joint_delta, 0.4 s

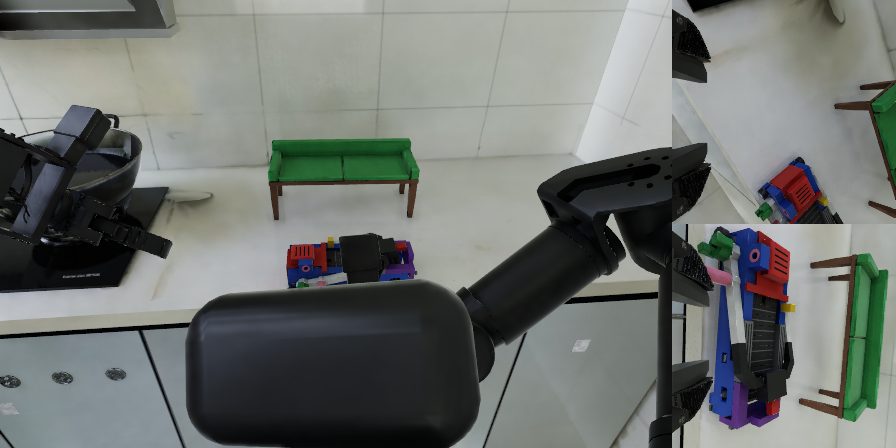R joints -117 -30 131 -139 -113 -33 -90, 472 -62 62, 89 -6 -44, -2 -100 8, 50. L joints -124 73 -88 -105 124 75 20, 482 270 174, 56 -32 -77, -50 -87 0, 55. Camera -67 20 562, 83 -7 -55, -8 -100 0

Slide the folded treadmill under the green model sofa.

R440567544523442509500501 L454501447495495489486501
